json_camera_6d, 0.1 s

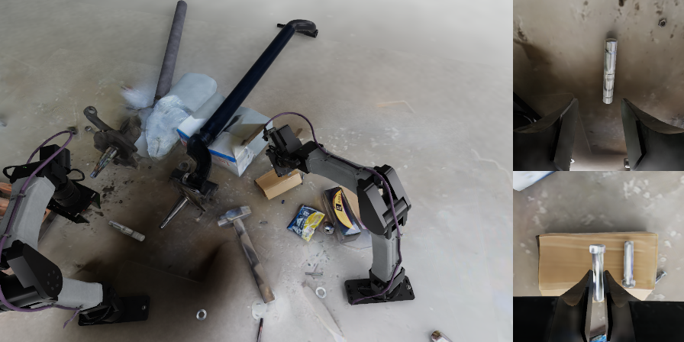R 78 -6 1014, -29 1 96, 86 -45 26, 11. L -509 128 860, -22 44 87, 39 -77 50, 46. Camera 945, -1 -53 -85
{"right": {"position": [0.078, -0.006, 1.014], "rotation": [-0.431, -0.895, -0.117, 0.856, -0.446, 0.261], "gripper": 0.011}, "left": {"position": [-0.509, 0.128, 0.860], "rotation": [-0.891, -0.454, 0.003, 0.395, -0.773, 0.497], "gripper": 0.046}}

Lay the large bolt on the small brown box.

{"right": {"position": [0.076, 0.007, 1.035], "rotation": [-0.452, -0.888, -0.086, 0.848, -0.458, 0.267], "gripper": 0.026}, "left": {"position": [-0.509, 0.128, 0.860], "rotation": [-0.891, -0.455, 0.002, 0.395, -0.773, 0.496], "gripper": 0.046}}
